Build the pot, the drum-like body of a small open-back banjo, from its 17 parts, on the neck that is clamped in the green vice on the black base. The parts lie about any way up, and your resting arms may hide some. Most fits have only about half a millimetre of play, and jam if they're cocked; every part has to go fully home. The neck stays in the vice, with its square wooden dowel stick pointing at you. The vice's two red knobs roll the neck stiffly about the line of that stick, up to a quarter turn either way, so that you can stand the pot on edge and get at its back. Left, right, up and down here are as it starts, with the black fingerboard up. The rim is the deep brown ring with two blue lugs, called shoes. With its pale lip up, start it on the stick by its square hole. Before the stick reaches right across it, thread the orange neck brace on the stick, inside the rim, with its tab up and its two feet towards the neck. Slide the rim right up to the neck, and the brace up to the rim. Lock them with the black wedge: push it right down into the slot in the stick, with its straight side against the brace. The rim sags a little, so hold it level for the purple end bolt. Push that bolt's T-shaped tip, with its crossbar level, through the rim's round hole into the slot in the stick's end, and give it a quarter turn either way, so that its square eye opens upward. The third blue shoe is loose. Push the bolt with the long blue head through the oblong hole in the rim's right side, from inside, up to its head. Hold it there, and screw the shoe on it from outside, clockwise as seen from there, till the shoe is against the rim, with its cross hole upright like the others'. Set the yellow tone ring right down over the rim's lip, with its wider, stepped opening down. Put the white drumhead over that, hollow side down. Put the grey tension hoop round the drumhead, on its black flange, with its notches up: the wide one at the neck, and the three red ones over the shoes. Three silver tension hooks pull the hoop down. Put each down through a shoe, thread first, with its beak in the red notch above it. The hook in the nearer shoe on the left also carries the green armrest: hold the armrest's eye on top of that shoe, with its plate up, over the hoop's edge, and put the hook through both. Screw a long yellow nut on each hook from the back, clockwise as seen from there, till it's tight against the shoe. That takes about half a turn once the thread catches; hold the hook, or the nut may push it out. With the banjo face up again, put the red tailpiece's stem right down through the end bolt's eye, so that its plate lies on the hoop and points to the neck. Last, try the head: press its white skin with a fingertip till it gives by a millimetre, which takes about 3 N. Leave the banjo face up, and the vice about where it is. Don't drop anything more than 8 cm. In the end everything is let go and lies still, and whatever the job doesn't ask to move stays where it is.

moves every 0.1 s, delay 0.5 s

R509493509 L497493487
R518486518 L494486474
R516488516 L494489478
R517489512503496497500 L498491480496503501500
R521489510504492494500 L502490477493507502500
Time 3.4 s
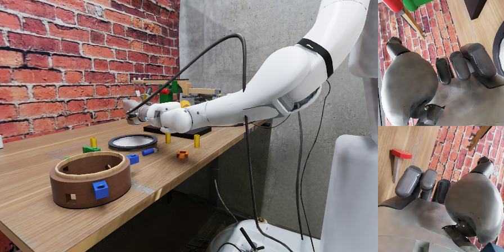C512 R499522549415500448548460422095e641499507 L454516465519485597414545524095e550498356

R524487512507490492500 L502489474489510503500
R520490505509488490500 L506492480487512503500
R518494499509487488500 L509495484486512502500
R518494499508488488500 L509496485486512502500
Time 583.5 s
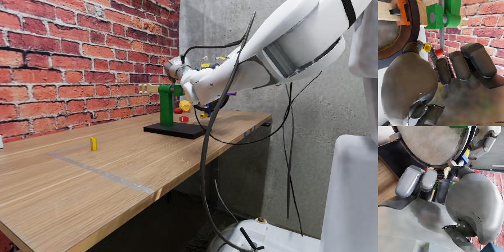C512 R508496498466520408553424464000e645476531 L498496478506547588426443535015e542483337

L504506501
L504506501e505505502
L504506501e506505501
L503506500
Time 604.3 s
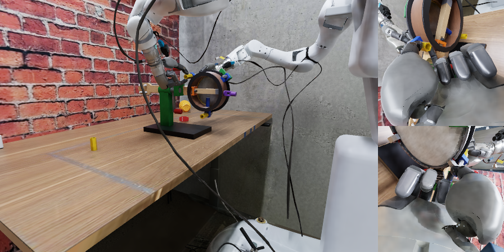C512 R508496498467520408553423464000e644476531 L497495478593509534486598512017e509451374

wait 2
L500500500502500503490
L500500500503500505490
L501500499505500508490
L501500499507500510490
L501500499508499512490
L501501499508499513490
L501501499508500513490
L501501499508500513490
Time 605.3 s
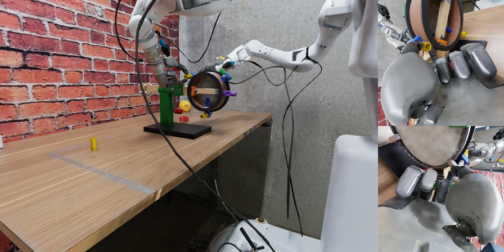C512 R508496498467520408553423464000e644476531 L497495478593514535480597515017e510453371

L501501499508499513490
L502501499508499513490
L502501499508500513490
L502501498508500513490
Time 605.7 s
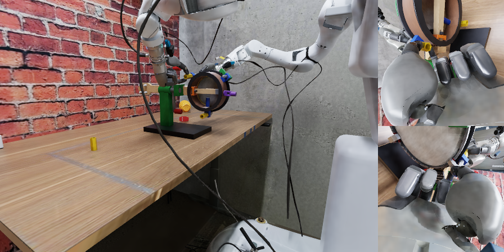C512 R508496498467520408553423464000e644476531 L497495478589526537464590525017e512457363

L502502498508500513490
L502502498508499514490
L501502498508499513490
L502502498508500513490
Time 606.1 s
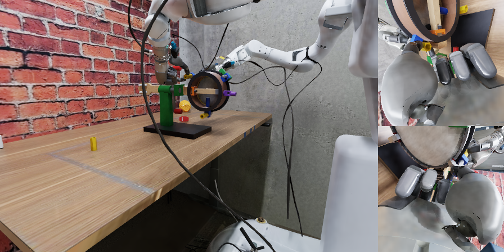C512 R508496498467520408553423464000e644476531 L497495478583538542447578534017e516460354

L501502498508500513490
L502502498508499513490
L502502498507499513490
L502503498507499513490
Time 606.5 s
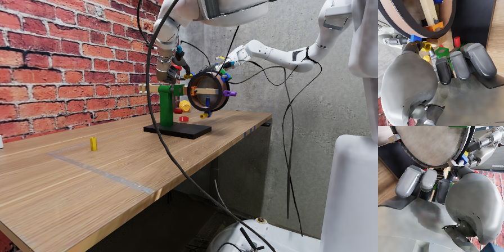C512 R508496498467520408553423464000e644476531 L497495478574548547433562541017e521463346

L501504499508499513490
L501504499508499513490
L501504498508500513490
L501504498507500513490
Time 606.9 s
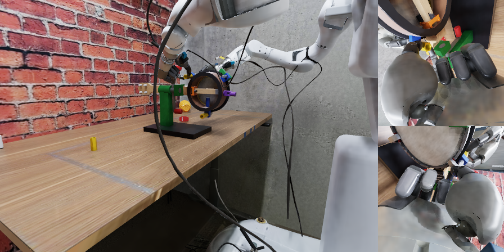C512 R508496498467520408553423464000e644476531 L497495478563556554423542547017e526464339

L501505498507499512490
L502505498507499512490
L502505497508499513490
L502506497508499513490
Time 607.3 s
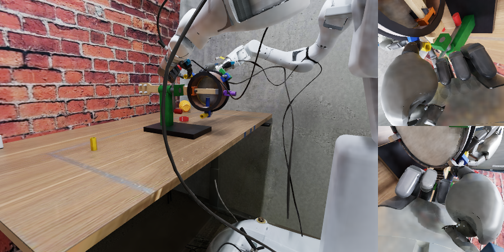C512 R508496498467520408553423464000e644476531 L498495478551560561416520550017e530466335

L502508500507499512490
L500509501507498512490
L500509500507498512490
L502508497507499511490
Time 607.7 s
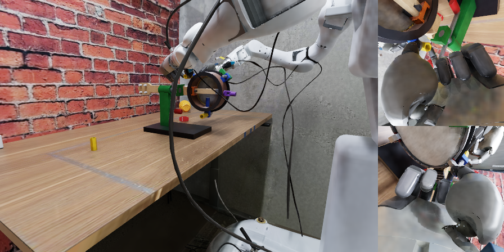C512 R508496498467520408553423464000e644476531 L498495478538561569413498550017e533468333

L503507494506500511490
L502508495506500512490
L501509499507499512490
L500500500500500500490
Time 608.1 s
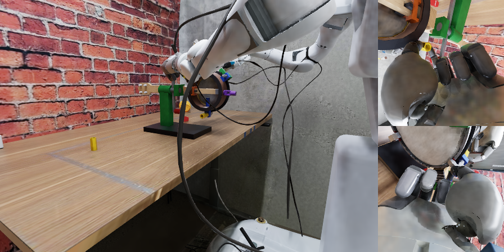C512 R508497498466520408553423464000e644476531 L498495479525559577415475547017e536472333

L500500500500500500490
L501500499501500504490
L500502500
hold
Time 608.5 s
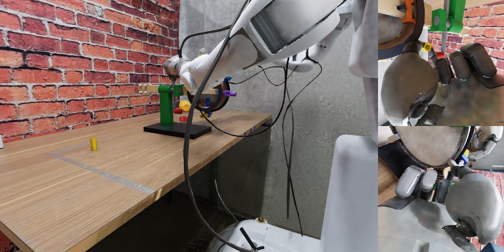C512 R508496498467520408554423464000e644476531 L498495478514553583422455542017e537475334

L500502499500500500514
L500502498500500500509
L499502497500500500512
L499502497499500500506
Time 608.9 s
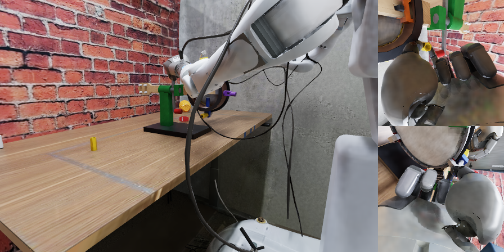C512 R508496498467520408553423464000e644476531 L498495478512553584423452541016e538476334

L498502493499500499508
L496503490500501499506
L495503490496501493509
L492503491491500487507
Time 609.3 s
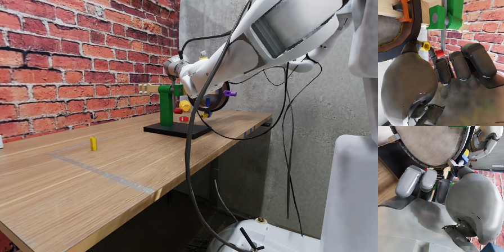C512 R508496498467520408553423464000e644476531 L498495478512552585423451541021e538476334

L495499493489500485500
L497498495490501484500
L498498496490501484500
L497497497490501485500
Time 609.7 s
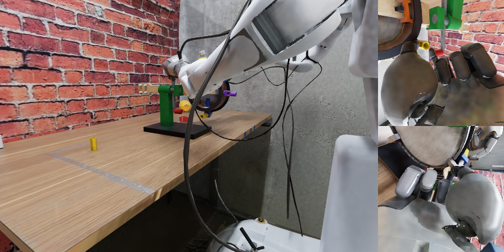C512 R508496498467520408553423464000e644476531 L497496476515553584422454542031e538474333

L498496499490501485500
L498496500491501485500e496497502
L498496500491501485500e496500504
L497496500491500484500
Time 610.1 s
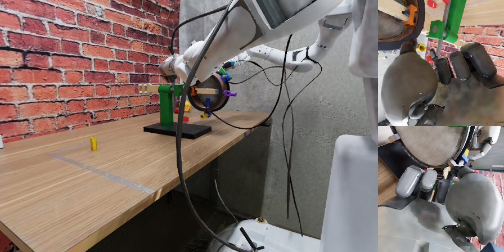C512 R508496498467520408553423464000e644476531 L496497473528559575414480548035e536468329

L497497501490500484500
L497494502491501485500
L497494502491501485500
L496497501490501485500
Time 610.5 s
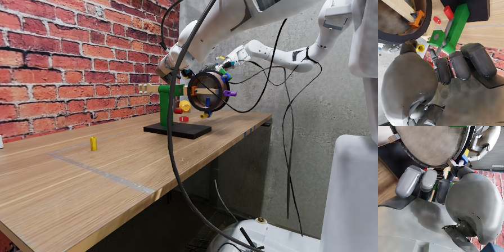C512 R508496498467520408553423464000e644476531 L495497472544561566414508550035e533463330

L497498501490501484500
L496497501490500484500
L496497501490500484500
L496497501491500484500
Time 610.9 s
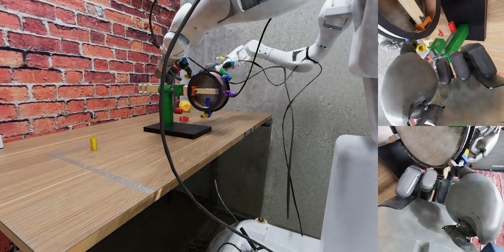C512 R508496498467520408553423464000e644476531 L496496472559557557420535548035e530463333

L496498501491500484500
L496499501490500484500
L496498502490501484500
L496498502490501484500
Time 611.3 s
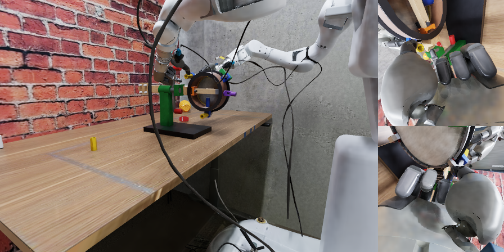C512 R508496498467520408553423464000e644476531 L495496472573549548432560542035e524462341

L495499501490500484500
L496500500489500484500
L497501502489500484500
L498500503490500484500
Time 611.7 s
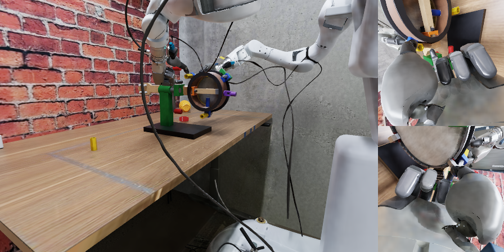C512 R508496498467520408553423464000e644476531 L495496473585535540452581532035e517459352

L498500503490500483500
L497501503489500483500
L497502502493499491500
L496502501497499498500
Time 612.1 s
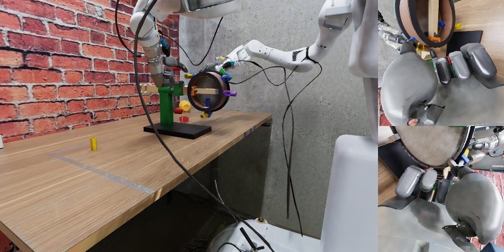C512 R508496498467520408553423464000e644476531 L495496473591521535470593521035e512455363

L497501499
hold
hold
hold
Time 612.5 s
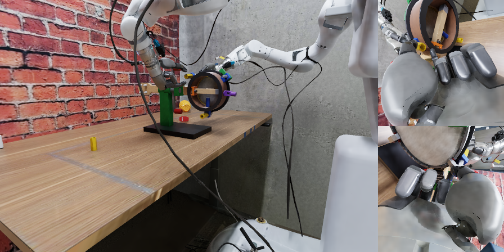C512 R508496498467520408553423464000e644476531 L495495475594505532492599509035e509450375

L501499502501500500496
L503499504
L504499505
L505499505
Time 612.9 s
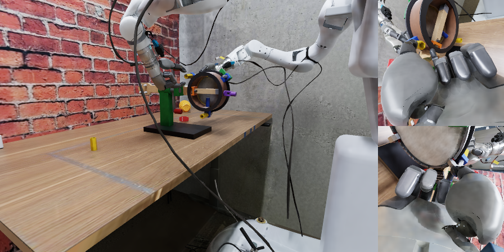C512 R508496498467520408553423464000e644476531 L495496475594504533493600507035e508449377

L505499505501500500500e499494497
L504500504501500500492e498493497
L501501501500500501492
L500501501
L502500502
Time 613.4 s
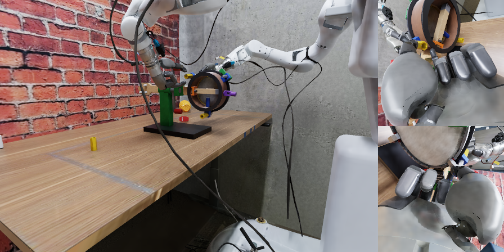C512 R508496498467520408553423464000e644476531 L495495476594504533493599508034e508449377

L501500502
hold
hold
hold
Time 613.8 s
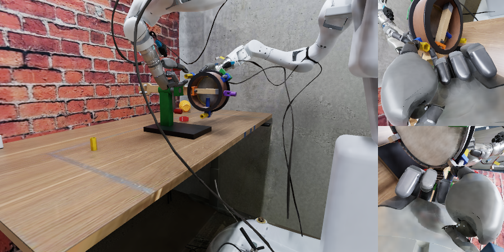C512 R508496498467520408553423464000e644476531 L497495478594504533493599509025e508448377

hold
R499500499
R498500498
R498500497
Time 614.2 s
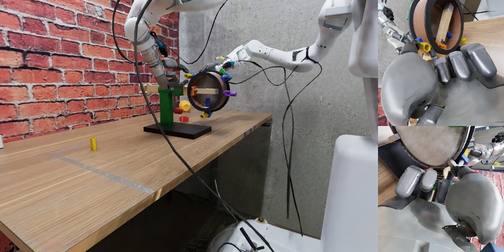C512 R508496498467520408553423464000e644476531 L497495478594504533492599509025e508448377

R500500500
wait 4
L500500500500500500476
L500500500500500500476
L500500500500500500486
L500500500500500500486
L500500500500500500486
hold
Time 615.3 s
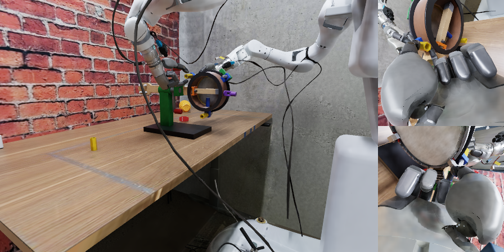C512 R508496498467520408553423464000e644476531 L497495478594504533492599509021e508448377

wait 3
L500500500501500502490
L500500500503499505490
L501500499505499509490
L501500499506500511490
L501500499508501512490
L501500499508500513490
L501500498508500513490
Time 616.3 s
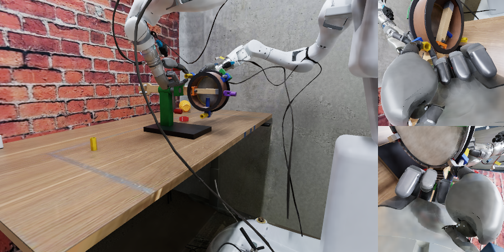C512 R508496498467520408553423464000e644476531 L497495478594506533490599510017e508448376

L501500499508500513490
L502501499508500513490
L502500499508499513490
L502500499508499514490
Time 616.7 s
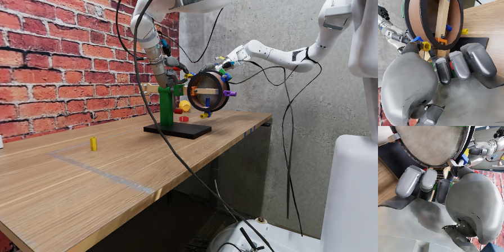C512 R508496498467520408553423464000e644476531 L497495478592517535475595519017e510452368

L502501499508500514490
L501501499508501513490
L501501499508502513490
L502501499508502513490
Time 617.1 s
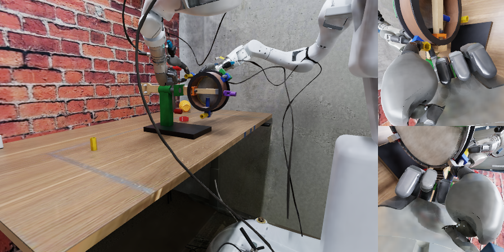C512 R508496498467520408553423464000e644476531 L497495478587530538458586529017e513455359

L502501499507501513490
L502501499507501513490
L502501499507501513490
L502502499508500513490
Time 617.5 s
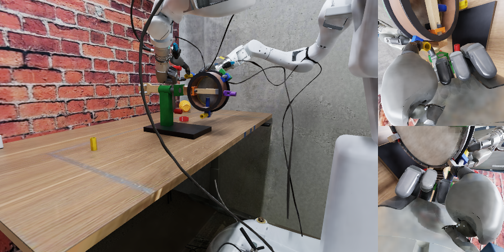C512 R508496498467520408553424464000e644476531 L498495478581541543443573538017e517458350

L502502499508500513490
L502502498507500513490
L502501498506500512490
L502502499506501512490
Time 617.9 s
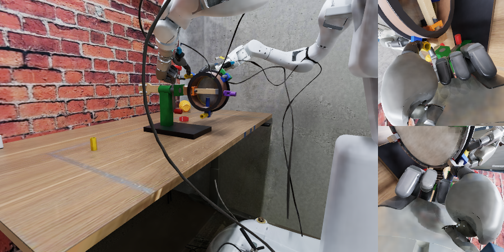C512 R508496498467520408554424464000e644476531 L498495478572551546431556546017e521459344

L502502499506500512490
L500500500500500500490
L500500500500500500490
hold
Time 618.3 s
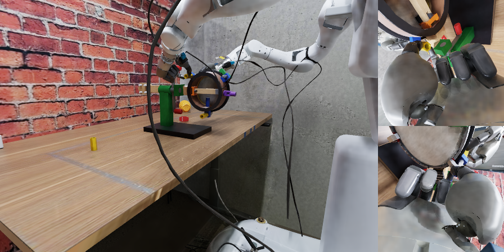C512 R508496498467520408554424464000e644476531 L498495478562558553422537551017e524460338

hold
hold
hold
L499500499
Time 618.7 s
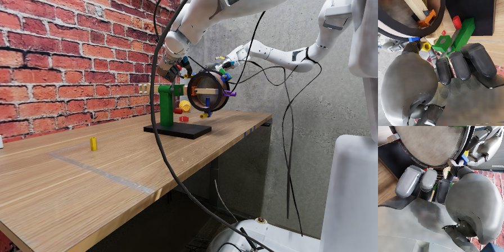C512 R508496498467520408554423464000e644476531 L498495478557561556419527552017e526460336

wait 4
L499500499
L499500498
L500500500
hold
L500500501
L500500502
hold
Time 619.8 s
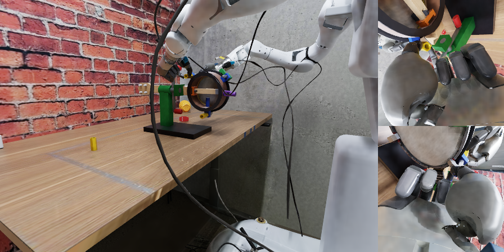C512 R508496498467520408554423464000e644476531 L498495478556561556419525553017e526460336

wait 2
R509499513499500501500
R517498525498499502500
R514501523
R514503513495499505500
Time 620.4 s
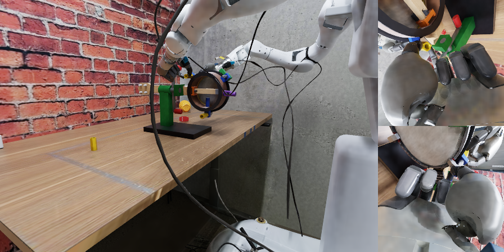C512 R508496498467520408553423464000e645475531 L498495478555562556419525553017e526460336

R517501504490496511500
R521507504490496514500
R521508501491497515500
R522507497493498516500
R522507496494499516500
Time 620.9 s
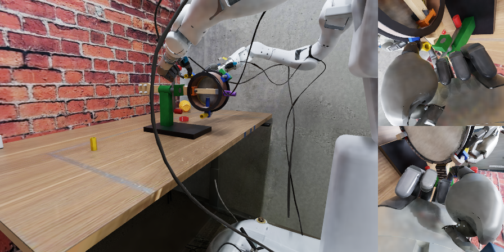C512 R512495504468516407557425468000e650474531 L498495478556562556419525553017e526460336

R522506496496500517500
R522505495498502518500
R522504494499503518500
R522505494500504518500
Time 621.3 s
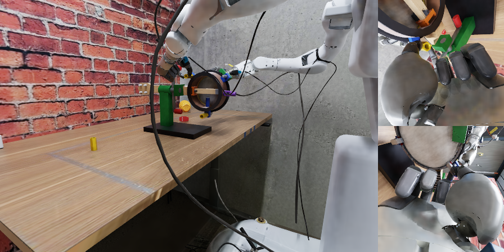C512 R520494504473497404574436480000e658479526 L498495478556562556419525553017e526460336

R522504494501506517500
R522503494502507517500
R522503493503508516500
R521503493503509516500
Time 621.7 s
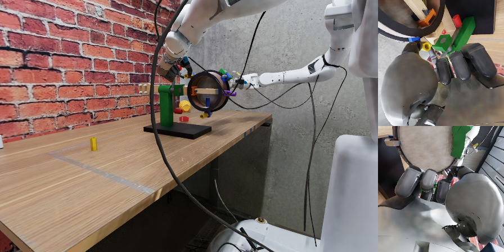C512 R528494501475487404588457483000e663487517 L498495478556562556419525553017e526460336

R521503491503510515500
R520503490503511515500
R517502488503512513500
R513502488502511511500
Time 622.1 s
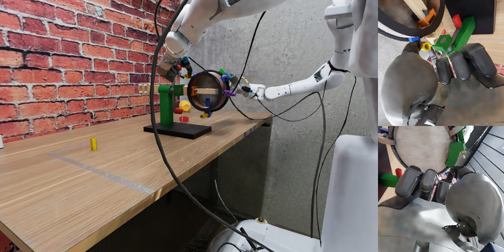C512 R536494498471483406595481474000e666495506 L498495478556562556419525553017e526460336

R510502490501508508500
R503503492501505504500
R498502492500503502500
R497501493
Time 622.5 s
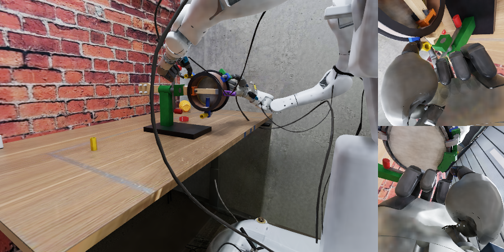C512 R545494493461481410591507459000e666501494 L498495478556562556419525553017e526460336

R497501493
R498501493500501501500
R498501493
R497501493
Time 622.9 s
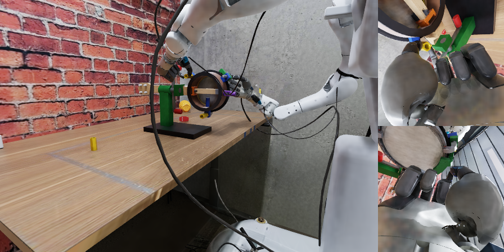C512 R547495490456479413587514452000e666504487 L498495478556562556419525553017e526460336

R498501496
hold
hold
hold
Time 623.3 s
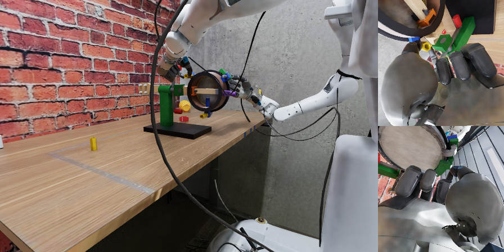C512 R546495487455478413586515451000e665505485 L498495478556562556419525553017e526460336

R499501498
R498502495
R498502496
R497502496
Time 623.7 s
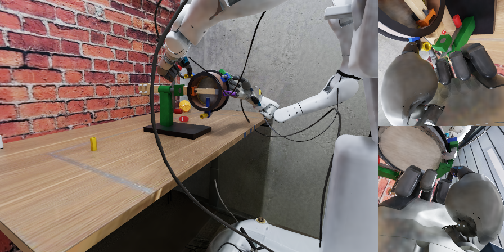C512 R546495486455478414586515451000e664505484 L498495478556562556419525553017e526460336

R497502495
R497501496
R497501496
R497502495
R497502496
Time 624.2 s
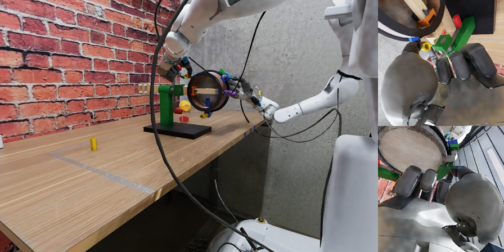C512 R545496484455478414586515451000e664506483 L498495478556562556419525553017e526460336

R497501497
R497500497
R497500496
R497500496
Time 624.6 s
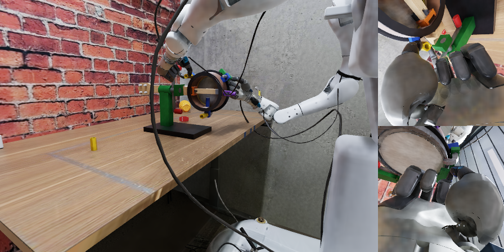C512 R544496482455478414586515451000e663506482 L498495478556562556419525553017e526460336

R497500496
R497500496
R497499497
R497500495
